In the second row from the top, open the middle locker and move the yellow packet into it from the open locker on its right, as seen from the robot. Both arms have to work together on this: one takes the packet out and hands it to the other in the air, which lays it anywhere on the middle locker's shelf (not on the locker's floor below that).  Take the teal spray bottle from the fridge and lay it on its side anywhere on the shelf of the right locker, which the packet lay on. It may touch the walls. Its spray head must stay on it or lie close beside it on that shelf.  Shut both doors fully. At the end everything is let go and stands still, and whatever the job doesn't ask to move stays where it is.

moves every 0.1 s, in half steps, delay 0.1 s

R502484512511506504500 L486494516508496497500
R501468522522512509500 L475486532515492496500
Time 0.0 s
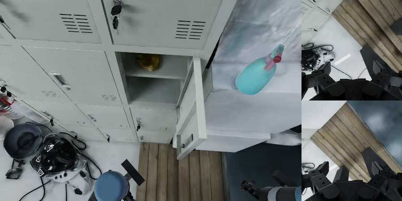C565 R595699239497600499568501427085 L472700249496600498568501427085

R507438541539522514500 L453476562529486489500
R509410555554532520500 L434468583541480488500
R516382564566536522500 L419462600548476484500
R521360570574538523500 L410458609552474484500
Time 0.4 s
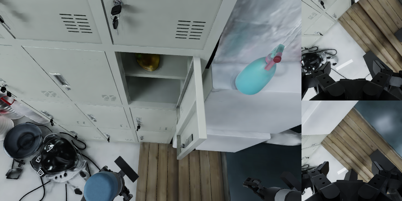C565 R595694242493599510564512424085 L469698254499600506571505430085

R527340567582536519500 L405456614556474483500
R530324564584534517500 L403456615556472483500
R529306554587532513500 L401456615556472481500
R529292546588528508500 L401456615556472481500
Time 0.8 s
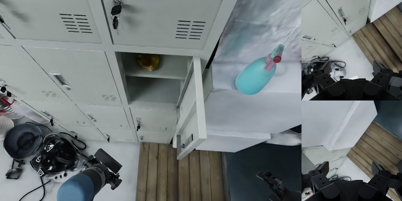C565 R598675252488588545547545424085 L457692269505595531580515441085

R521280533589524502500 L401456615556472481500
R516272522588522496500 L401456615556472481500
R501268508585516489500 L401458615556472481500
R488268498582514483500 L403458615556472481500
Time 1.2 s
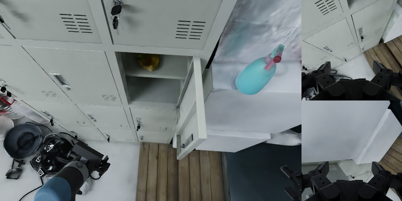C565 R601649257493565575539571442085 L446685283508584554587520456085

R466270487579508475500 L403458615556472481500
R446274480576506470500 L403458615556472481500
R418286479571500463500 L403458615556472481500
R395296478566498457500 L402458613556472481500
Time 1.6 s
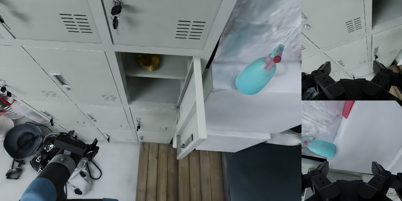C565 R599621256502537593543584466085 L434679298506568573593522471085

R366318485557494451500 L400456613556472481500
R343336490550490446500 L401454615558472481500
R320368504539488441500 L401454615558472481500
R305392519532488436500 L403452615558472481500
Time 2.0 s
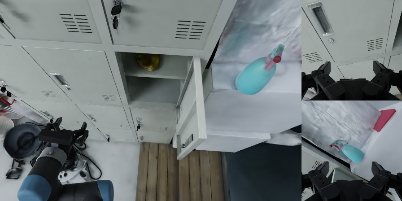C565 R585598253504511599560580489085 L422674312501549587597519488085

R292428539522486436500 L403452615558472481500
R286458554514486435500 L402452613558472481500
R287492572504486437500 L400454613558472481500
R289522586496486438500 L400454613558472481500
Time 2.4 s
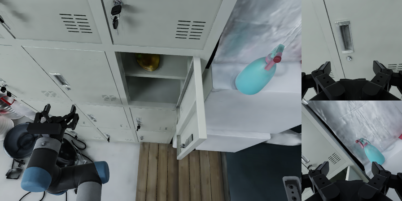C565 R561587257500499600579562501085 L411667326494526596599513503085

R296544595491488441500 L412462599550476482500
R301558602487490443500 L423468587542480485500
R305564601483492446500 L447480559529486489500
R307564601484496448500 L465490538519490493500
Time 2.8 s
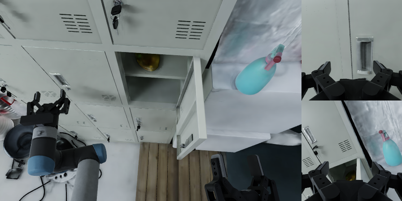C565 R536590267495502600592540504085 L401662338485506599599504515085

R312570604482498450500 L479496520509494494500
R318576606480500452500 L489500510504498497500
R352600614477500457500 L493502505
R385624621472502464500 L494504503
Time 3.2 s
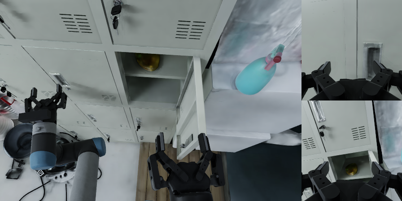C565 R513597279495510599598520503085 L398660342482500598598501518085

R425650627469502470500 L496504501
R456668630468504475500 L498504500
R479672637469504481500
R492672643471506484500
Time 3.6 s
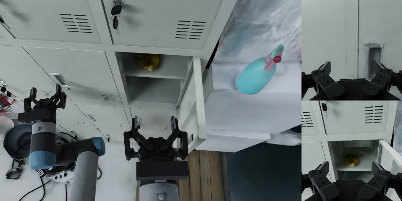C565 R502613294497522597600506501085 L397660342482500598598500518085

R502656658476508490500
R511640672483508493500
R515624684489510496500
R520610693493512497500
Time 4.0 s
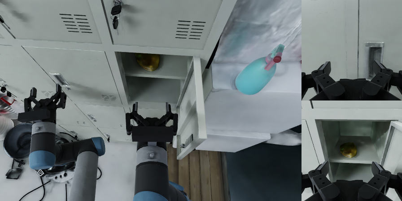C565 R501632312502532595600501498085 L397661342482501598598500518085

R519592675498510498500
R518578655500510500500
R515554609500506500500
R511536569
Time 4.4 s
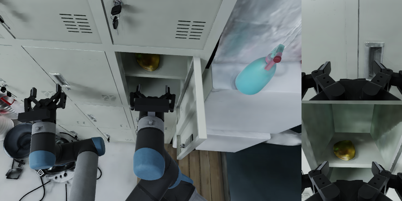C565 R503643331506534594600500494085 L397661342482501598598500518085

R506520538
R503512520
R502506510
R503504506
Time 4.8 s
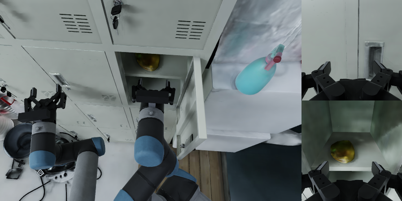C565 R504646339507534594600500492085 L397661342482501598598500518085

R503504504
hold
hold
hold
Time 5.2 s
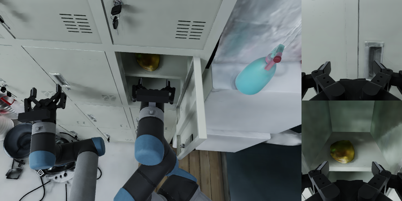C565 R504647340507534594600500492085 L397661342482501598598500518085

hold
R500496498
R500496498
R500496498
R500496498
R500496498
R495502519500498500489 L498506514
R490506540502494500489 L496512527
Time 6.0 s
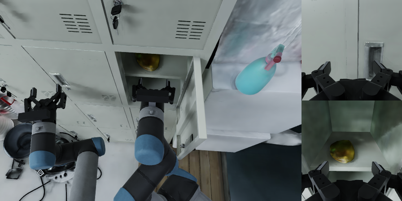C565 R504647340507534594600500492085 L397661342482501598598500518085

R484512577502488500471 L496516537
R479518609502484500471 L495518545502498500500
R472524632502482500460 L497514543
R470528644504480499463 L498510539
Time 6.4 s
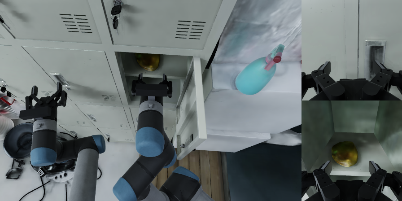C565 R502649347504534594600500496069 L397662345482500598598500518085

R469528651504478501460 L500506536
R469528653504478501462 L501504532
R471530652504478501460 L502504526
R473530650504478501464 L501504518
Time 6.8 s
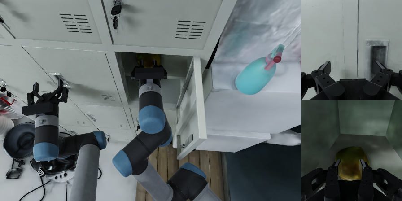C565 R498653365495533594600500505032 L397663349481500598598500519085

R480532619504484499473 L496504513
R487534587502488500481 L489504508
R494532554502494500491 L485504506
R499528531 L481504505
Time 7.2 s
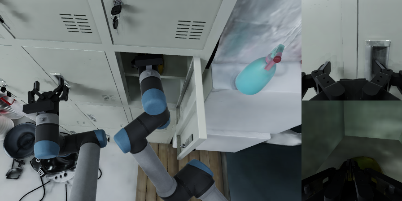C565 R495657380488532594599500512002 L396663351481499598598500519085

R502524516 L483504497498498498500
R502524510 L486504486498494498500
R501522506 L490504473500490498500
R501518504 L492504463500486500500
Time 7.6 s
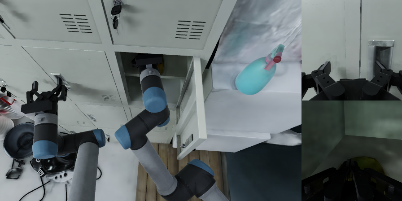C565 R494659382487531594599500513001 L395663351481500598598500519085

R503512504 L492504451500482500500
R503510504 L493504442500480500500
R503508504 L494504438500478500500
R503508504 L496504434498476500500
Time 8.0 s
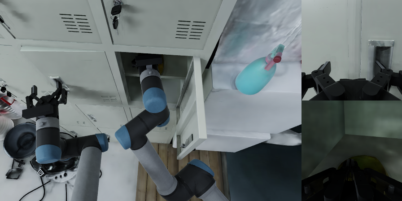C565 R494660382487531594599500513001 L395663345475500597597500525085

R500508502 L499504431498476500500
R500508502 L499504431498476500500
R500508502 L503504431500474500500
R500508502 L505504430500474500500
